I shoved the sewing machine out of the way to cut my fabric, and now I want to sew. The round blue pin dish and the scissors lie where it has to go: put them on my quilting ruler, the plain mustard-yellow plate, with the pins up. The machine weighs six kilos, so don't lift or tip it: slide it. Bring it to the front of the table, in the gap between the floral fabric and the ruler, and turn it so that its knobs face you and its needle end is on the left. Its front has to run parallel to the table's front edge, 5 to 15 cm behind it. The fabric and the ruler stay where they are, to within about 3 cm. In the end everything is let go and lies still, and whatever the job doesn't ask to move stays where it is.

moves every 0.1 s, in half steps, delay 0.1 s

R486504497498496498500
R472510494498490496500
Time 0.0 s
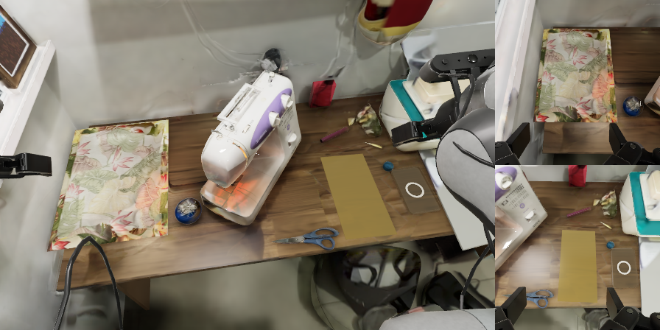C554 R578617353497588547599497513088e578570203 L397616333494587549599499514088e432571185

R431524488495476490500
R397536480493462486500
R361548472489448479500
R344554467487440477500
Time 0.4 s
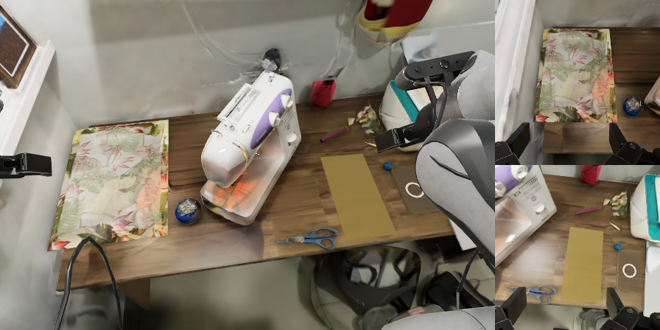C554 R566621352496590544596491527088e582569204 L397616333494587549599499514088e432571185

R334556465485434475500
R332558467483430475500
R331558469483428473500
R331556473483428473500
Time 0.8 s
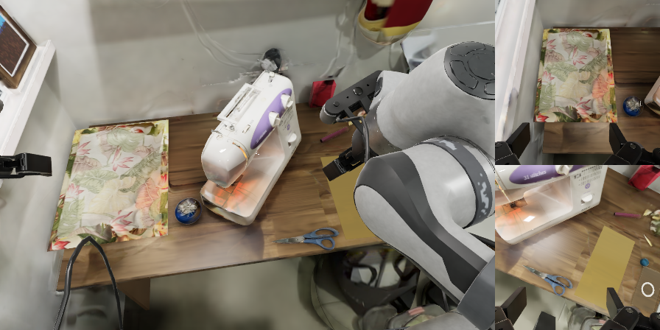C554 R541631345495593536579482558088e589564211 L397616333494587549599499514088e432571185

R327554481483426473500
R323552484481426473500
R320554486482426471500
R316556488482426471500
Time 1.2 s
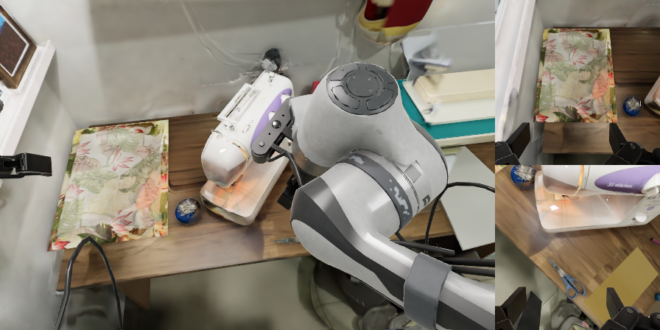C554 R516639339498596528549477584088e588553227 L397616333494587549599499514088e432571185

R316558490482426471500
R316560494482426471500
R318566502482428471500
R319574510482430471500
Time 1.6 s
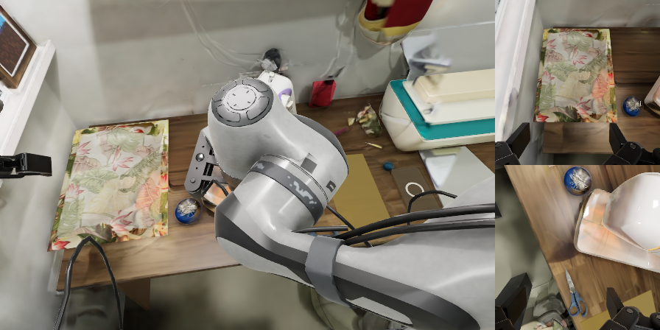C554 R491647335504598520512479597088e575545249 L397616333494587549599499514088e432571185

R326588525481432473500
R334598537482434471500
R356614562483440473500
R373624581483446475500
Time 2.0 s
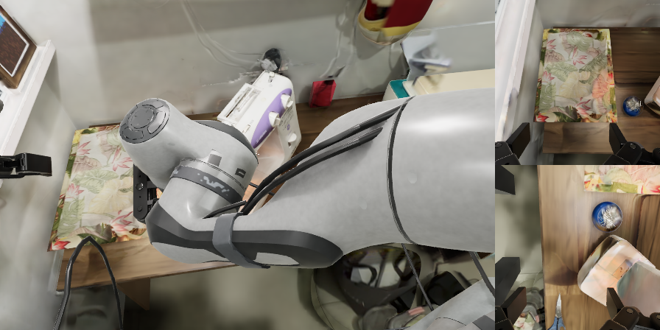C554 R468661337511598516476487596088e556546273 L397616333494587549599499514088e432571185

R404632605485454479500
R427634620489460481500
R447628621491466483500
R458620616493472486500
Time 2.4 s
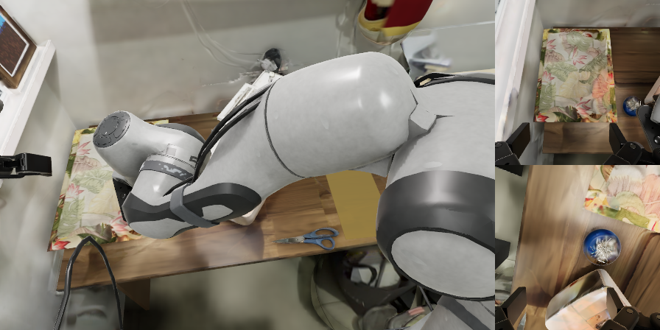C554 R457681351517598513455496589088e540557294 L397616333494587549599499514088e432571185

R465602590495478490500
R470586570498482492500
R478560545500488494500
R482538529502492496500
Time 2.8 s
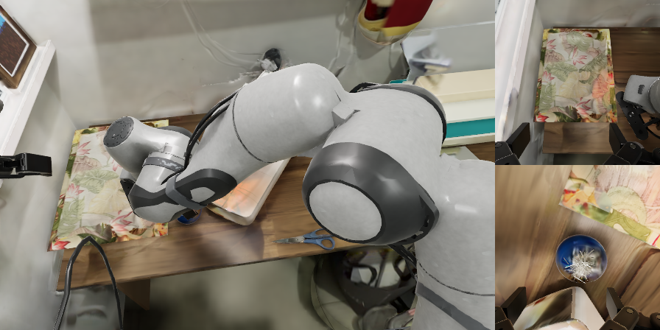C554 R454697362520597511448501585088e532569306 L397616333494587549599499514088e432571185

R487516519502494498500
R489500515504496498500
R493494514
R497492514
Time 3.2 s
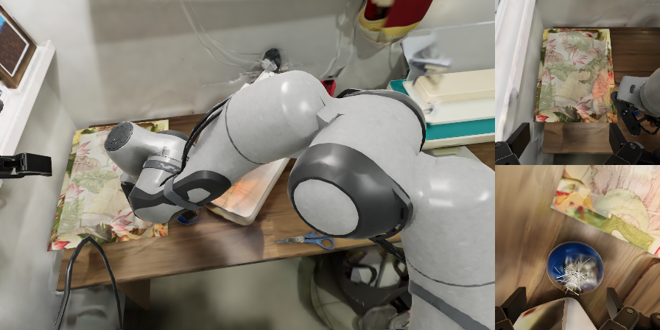C554 R452700362520597511447501585088e530572308 L397616333494587549599499514088e432571185

R499492514
R501494514
R501494510
R502496506
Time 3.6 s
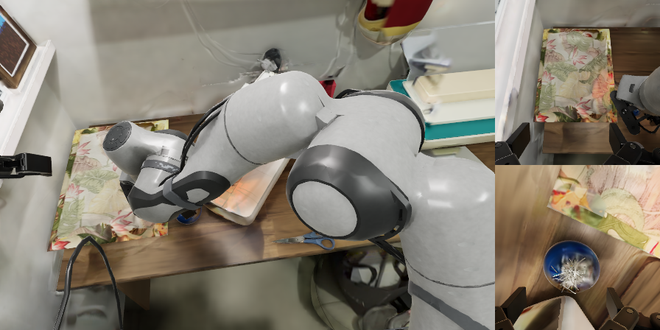C554 R452699364520597513447500584088e529572308 L397616333494587549599499514088e432571185

hold
hold
hold
hold
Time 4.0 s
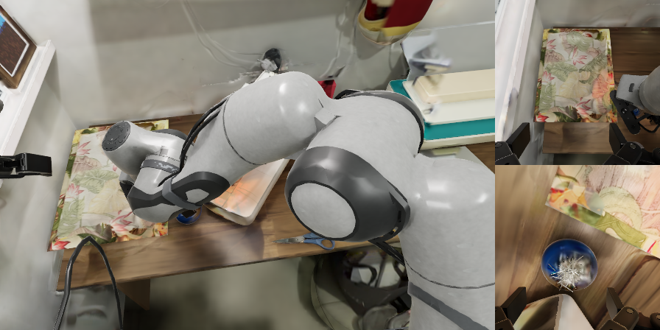C554 R452699364521597513446500584088e529572308 L397616333494587549599499514088e432571185

R498512498
R494524498
R492540498
R490554497
R488558499
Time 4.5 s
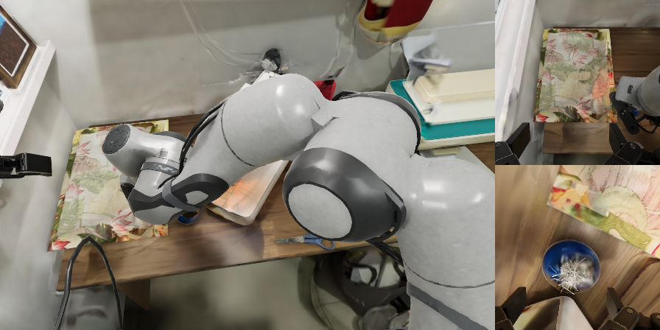C554 R453702363522597513445501584088e528574308 L397616333494587549599499514088e432571185

R486558501
R486552503502502506500
R486548503502504506500
R486538503502504506500
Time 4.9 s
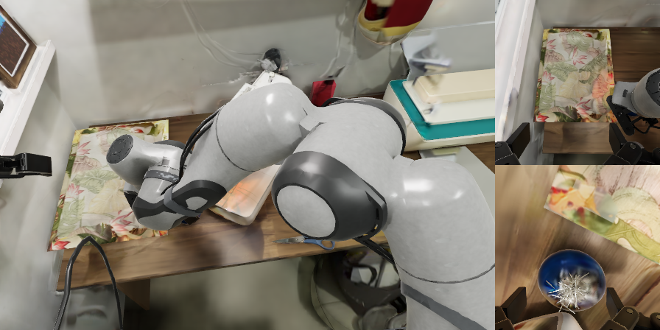C554 R453710363523597513444502583088e526577310 L397616333494587549599499514088e432571185

R486528503502504506500
R486518503502504506500
R486512503502506506500
R488508501502506506500
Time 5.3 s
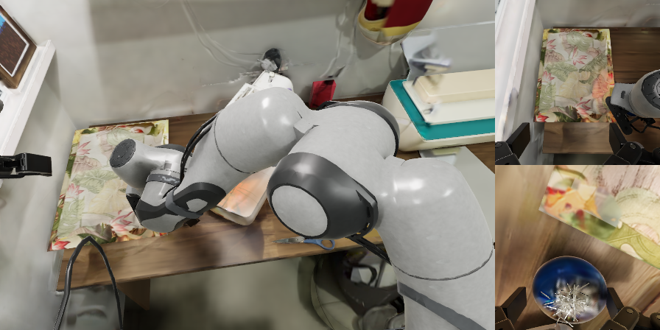C554 R452712363523597512444503583088e525579311 L397616333494587549599499514088e432571185

R488508501502506506500
R490508499502504506500
R490508499502504506500
R492508500502504504500
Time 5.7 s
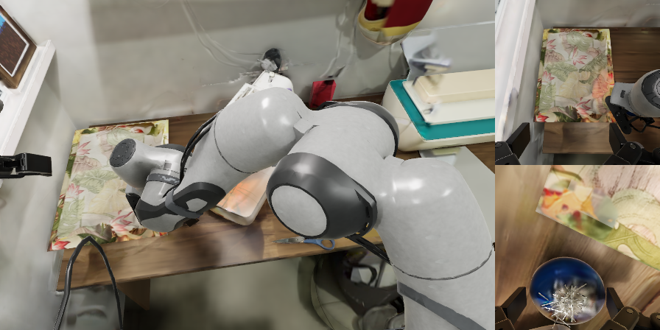C554 R451712364521597513445501583088e525579311 L397616333494587549599499514088e432571185

R496506500
hold
hold
hold
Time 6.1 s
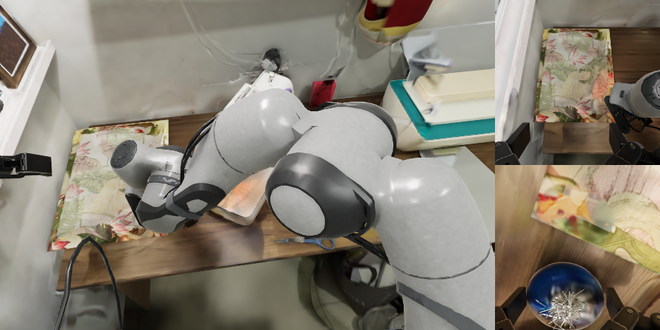C554 R451713364520597513446500584088e525580311 L397616333494587549599499514088e432571185

hold
hold
R502498500500500500460
R502498500500500500460
R502498500500500500460
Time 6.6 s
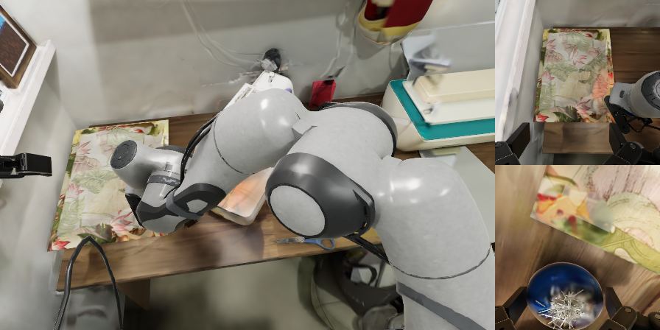C554 R451713364520597513446500584081e525580311 L397616333494587549599499514088e432571185

R502498498500500500460
R502498498500500500460
R502498498500500500460
hold
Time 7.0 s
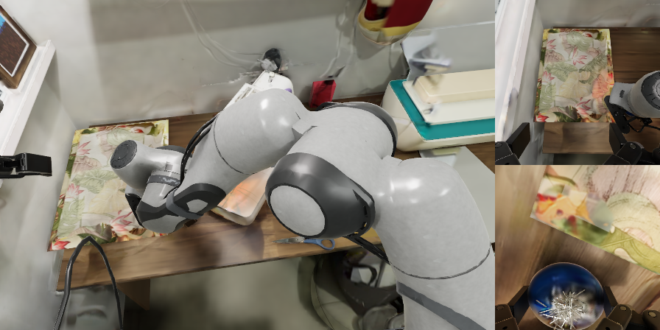C554 R451713364520597513446500584081e525579311 L397616333494587549599499514088e432571185

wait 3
R502484498
R502468498
R511434475
R521404449
R541390402
R559386363
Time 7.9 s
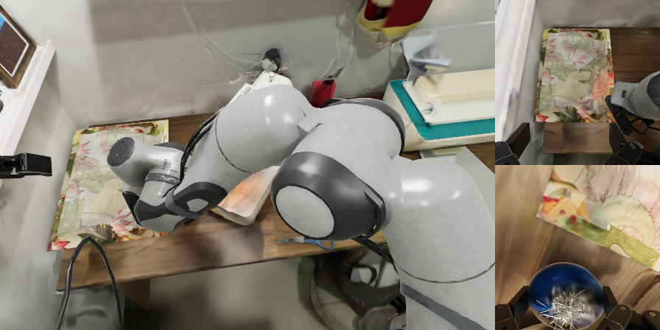C554 R450705361519597514445498584081e528573307 L397616333494587549599499514088e432571185

R592392349
R620400350
R656418384498504496490
R681434420
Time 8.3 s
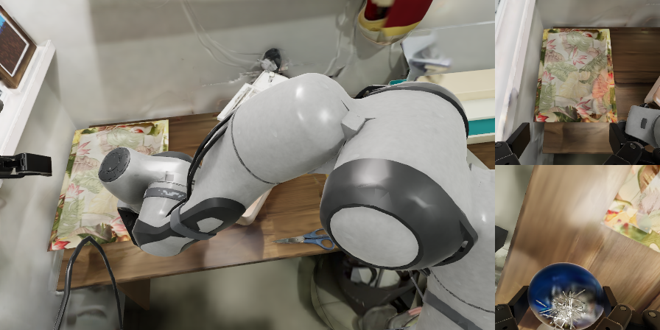C554 R461693340521597513445500584081e538559295 L397616333494587549599499514088e432571185

R696456463500506502490
R703472489500506502490
R700480507
R693484516498502504490
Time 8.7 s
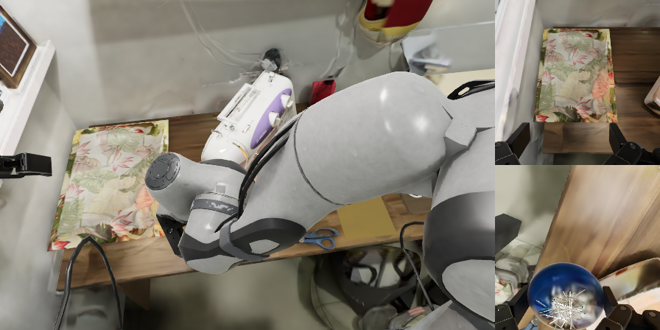C554 R490689337523597513449501586081e552548282 L397616333494587549599499514088e432571185

R681486530500502504490
R672490545500504504490
R659496567500504504490
R650502586500504504490
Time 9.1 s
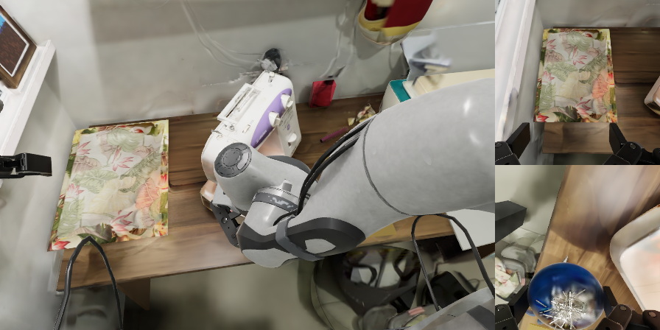C554 R517690343522597511453501588081e561545276 L397616333494587549599499514088e432571185

R638508606502504502490
R630514619502504502490
R621520627500506502490
R617528633498506500490
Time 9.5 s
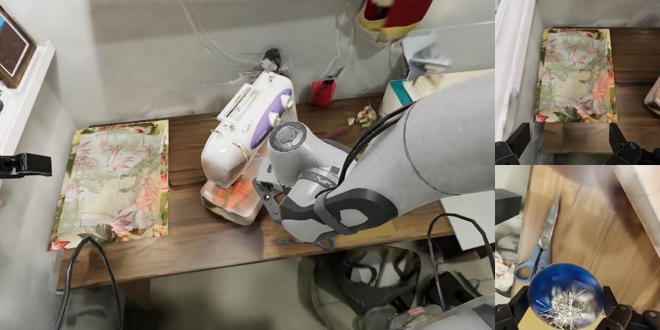C554 R539691358522597511459499591081e565545279 L397616333494587549599499514088e432571185

R615532640498506500490
R614536646498504500490
R616538648498504500490
R618540651498504498490
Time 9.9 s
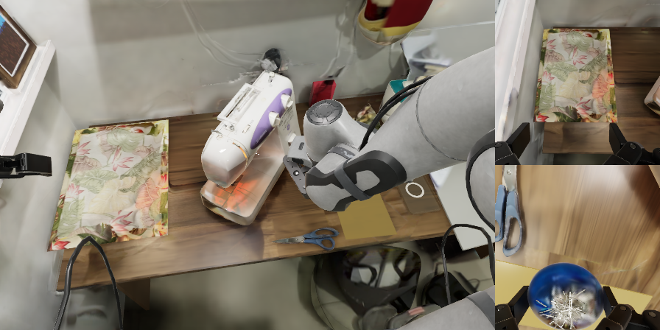C554 R558695375522597509464499593081e568548290 L397616333494587549599499514088e432571185

R616540648498504498490
R614540646498504498490
R597546629498504500490
R580552612
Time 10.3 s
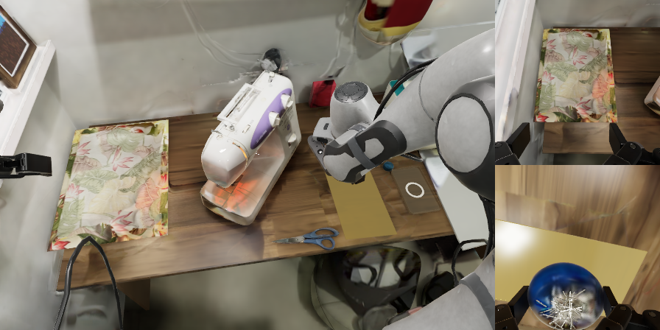C554 R576699393524597509469499595081e570554304 L397616333494587549599499514088e432571185

R546560581
R519564553
R500556534
R495546524
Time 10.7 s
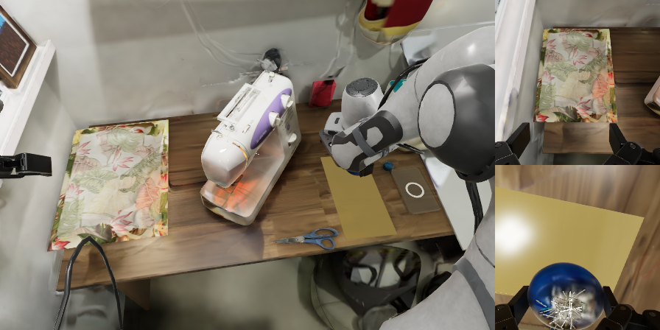C554 R582707400524597508470500595081e572560313 L397616333494587549599499514088e432571185

R497534522
R499526522
R501516522
R501510520
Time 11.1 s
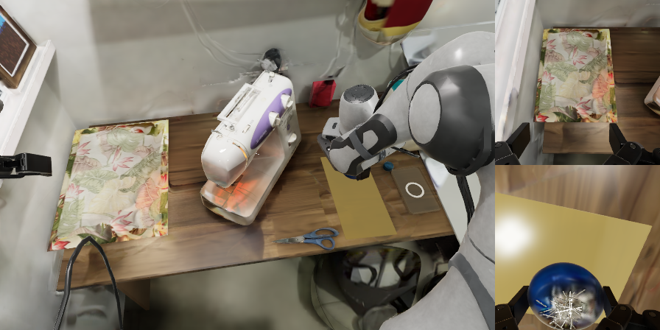C554 R582711401523597507470500595081e572562316 L397616333494587549599499514088e432571185

R501506520
R501504520
R501504518
R501504518
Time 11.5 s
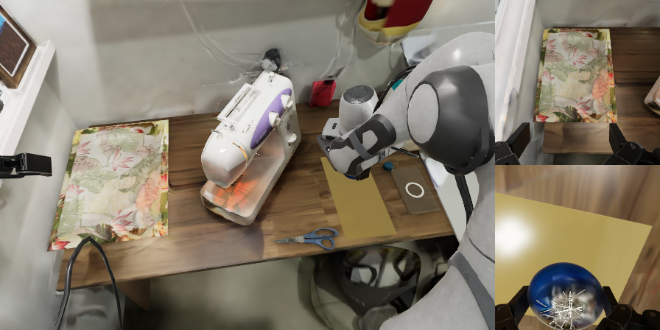C554 R582712401523597508470500595081e572563317 L397616333494587549599499514088e432571185

R501506516
R499506510
R500504504
hold
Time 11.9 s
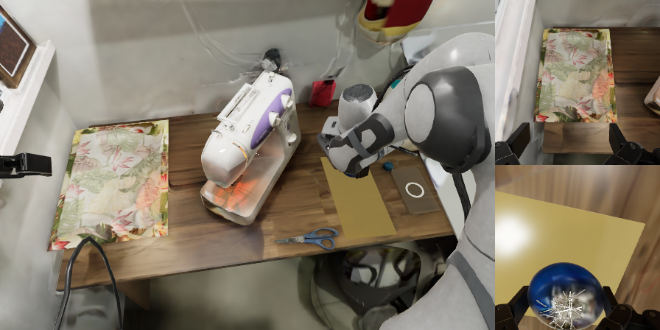C554 R582712403523597508469499595081e572564318 L397616333494587549599499514088e432571185

hold
hold
hold
hold
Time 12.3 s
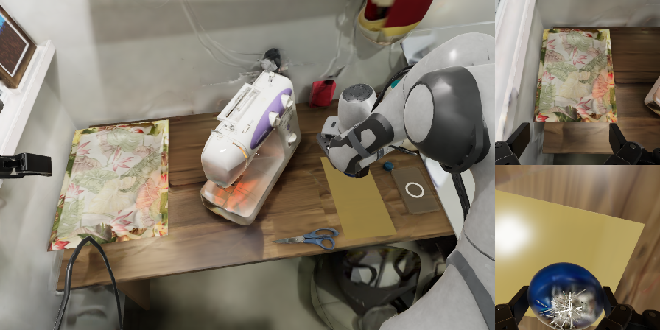C554 R582712403523597508468500595081e572564318 L397616333494587549599499514088e432571185

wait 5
R500498496498502500514
R500496496498502500508
R500484498498502500508
R498470500
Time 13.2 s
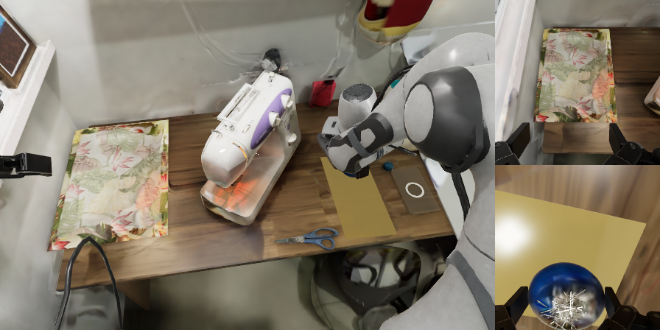C554 R582712403523597507469500595088e572564318 L397616333494587549599499514088e432571185

R498432500
R498400500
R478386471502502504486
R457386440502506506486
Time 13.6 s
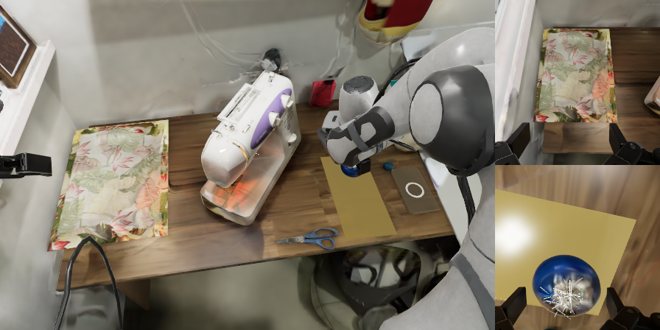C554 R581703404523597506470501595086e572560313 L397616333494587549599499514088e432571185

R430420394499510510470
R411452359497512514480
R400476340497516514474
R399486334497518514483
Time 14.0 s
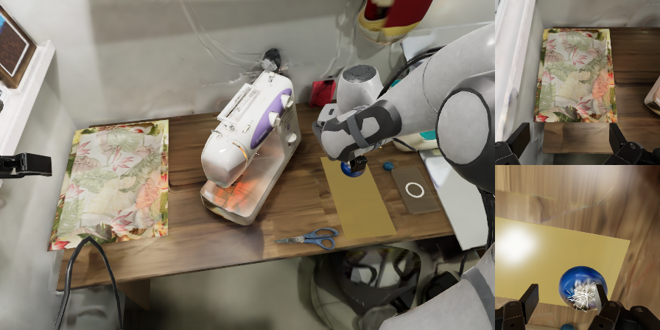C554 R569695390517599503474501597057e571552300 L397616333494587549599499514088e432571185

R397488338499520514492
R396486344503520516500
R398484350505520516500
R402482354507520514500
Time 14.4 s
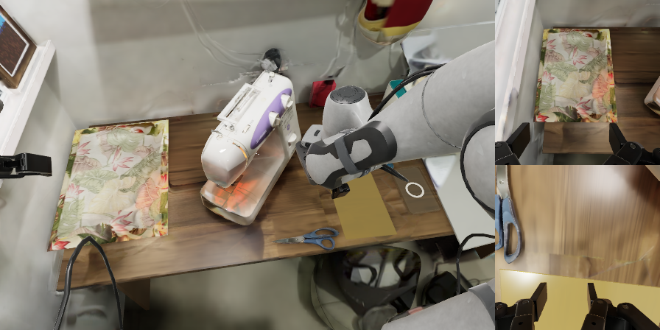C554 R552696366509600497482504598049e568547288 L397616333494587549599499514088e432571185

R411484367507520514500
R419488377507518512500
R439502405509516511500
R454516429510514507500
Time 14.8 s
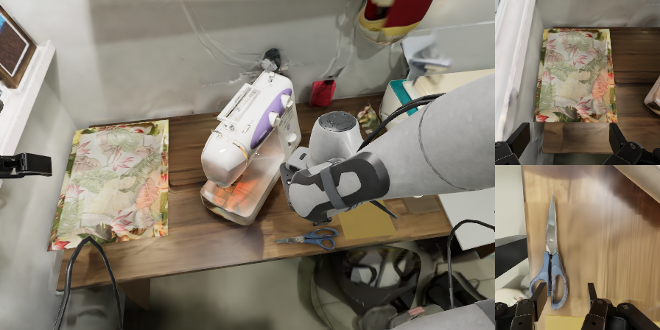C554 R538696347502600496488504599049e566544277 L397616333494587549599499514088e432571185

R476522461510512505500
R489524481508508502500
R494514498506508502500
R494510504506506502500
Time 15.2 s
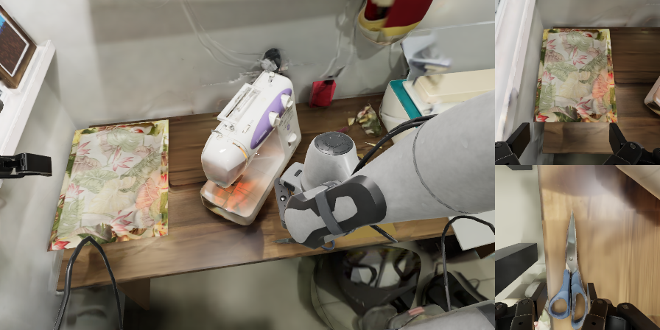C554 R536699341501600497491503600049e566544274 L397616333494587549599499514088e432571185

R494504508506506502500
R494502508506506502500
R494502506506506502500
R494502506506504502500
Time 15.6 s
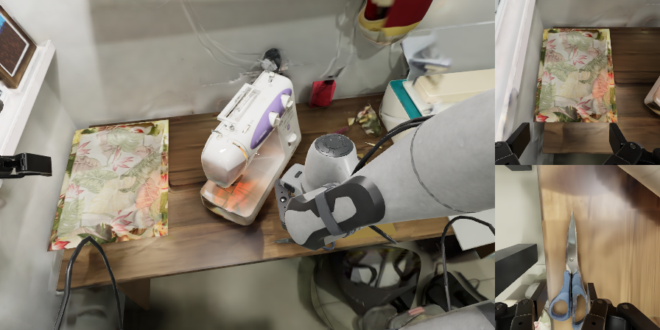C554 R536699342500600498492502600049e566544275 L397616333494587549599499514088e432571185

R496502504
hold
hold
hold
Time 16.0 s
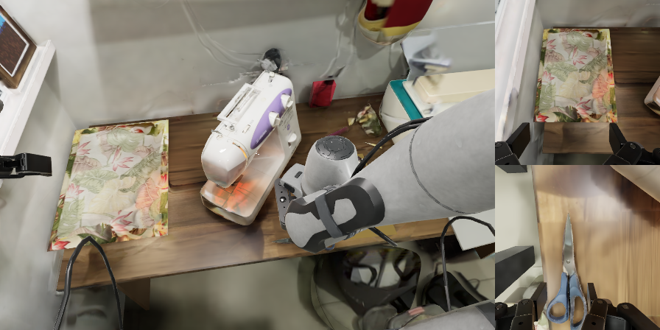C554 R535700342500600500493500600049e566544275 L397616333494587549599499514088e432571185

hold
hold
hold
hold
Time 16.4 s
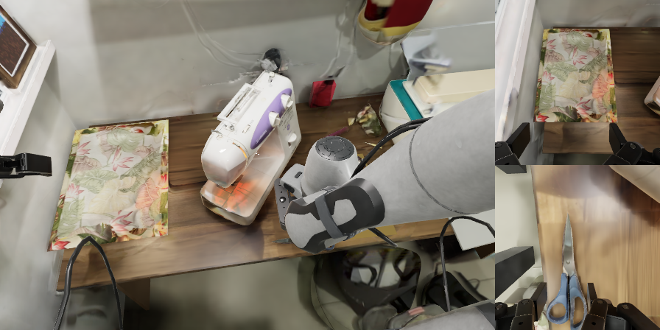C554 R535700342499600500493500600049e565544276 L397616333494587549599499514088e432571185

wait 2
R500510500
R498522498
R498538498
R498552496
R498556498
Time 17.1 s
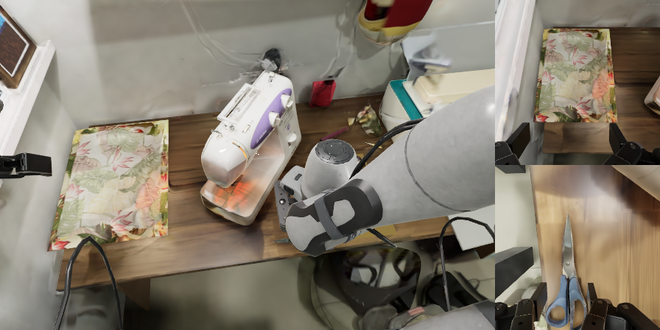C554 R535703342499600501493499600049e565545279 L397616333494587549599499514088e432571185

R500556500
R502550502
R500544506
R498534508
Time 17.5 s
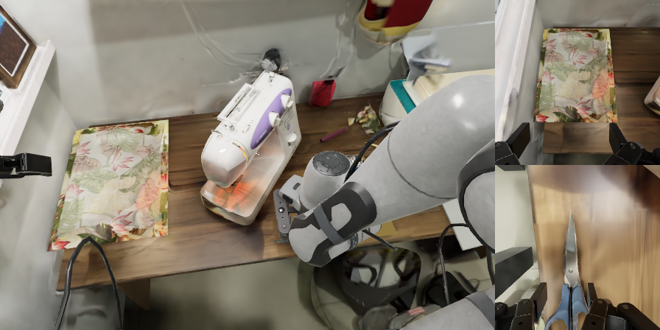C554 R536710340499600500493500600049e563547288 L397616333494587549599499514088e432571185

R495524510
R493514512
R493508512
R495504512
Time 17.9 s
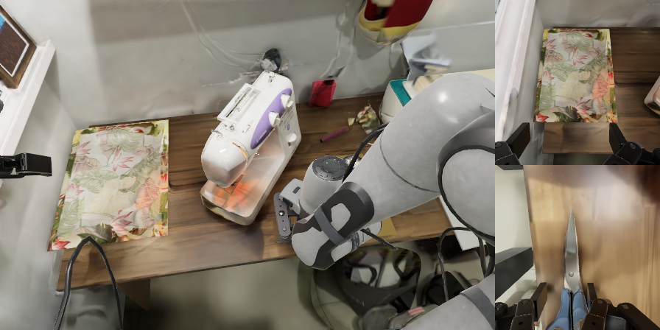C554 R536713340499600500493500600049e562549292 L397616333494587549599499514088e432571185

R495502510
R495502510
R495502510
R498502508
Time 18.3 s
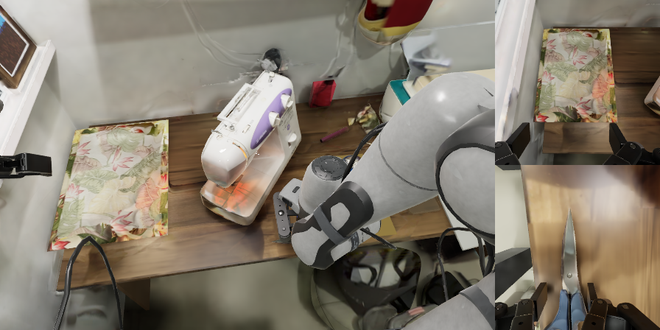C554 R535713341499600500493500600049e562549292 L397616333494587549599499514088e432571185

R500502504
hold
hold
hold
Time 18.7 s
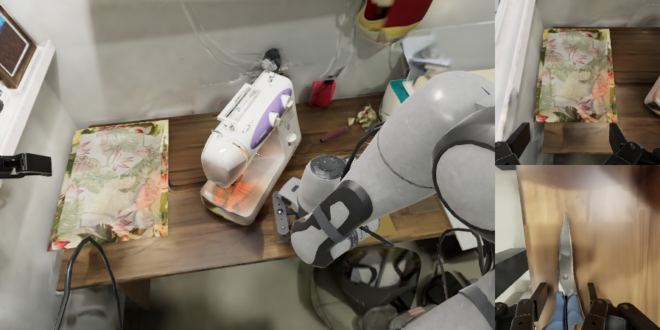C554 R535713342499600500493500600049e562549293 L397616333494587549599499514088e432571185

hold
hold
R502498500500498498460
R502498500500498498460
R500498498500500500460
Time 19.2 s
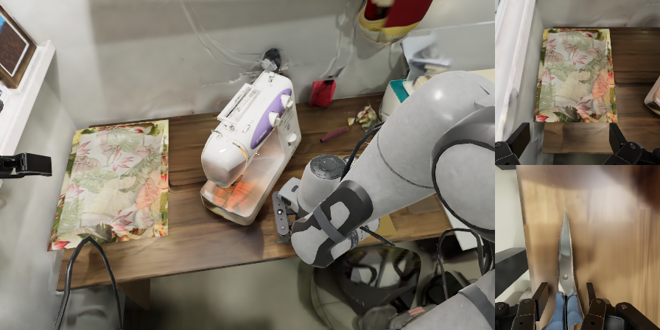C554 R535713342500600500492500600037e562549293 L397616333494587549599499514088e432571185

R498498498498500500464
R498498498498500500473
R498498498498500500474
R498498498500500500474
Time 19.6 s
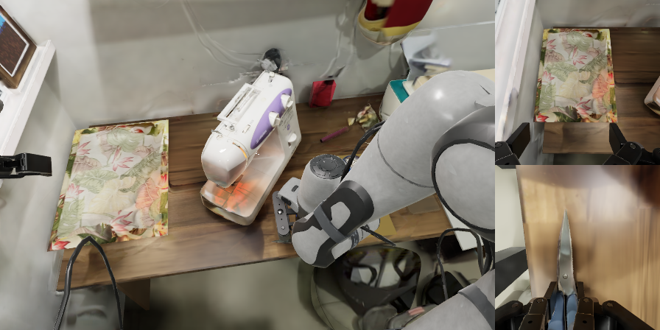C554 R535713342500600500492500600026e562549293 L397616333494587549599499514088e432571185

R498498498500500500474
hold
hold
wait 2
R500484498
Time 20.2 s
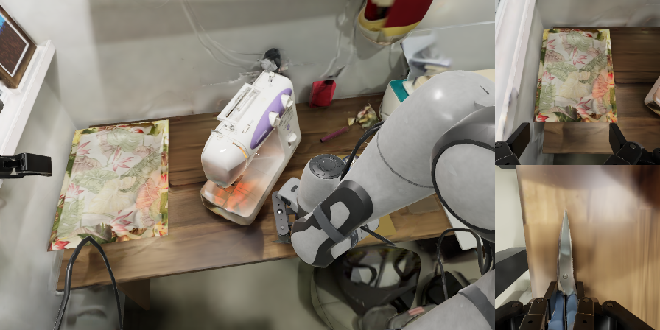C554 R535713342500600500492500600026e562549293 L397616333494587549599499514088e432571185

R500470500
R513438511500510500490
R531410524502518500490
R562418547504540500490
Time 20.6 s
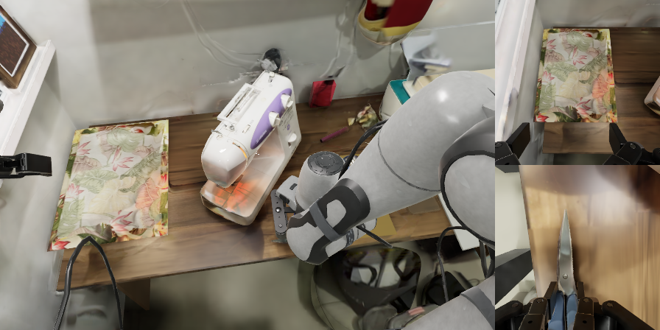C554 R534709342500600498498502600026e563548288 L397616333494587549599499514088e432571185

R587436563504558500490
R604464572504572498490
R610486574502580498490
R608498578500582498490
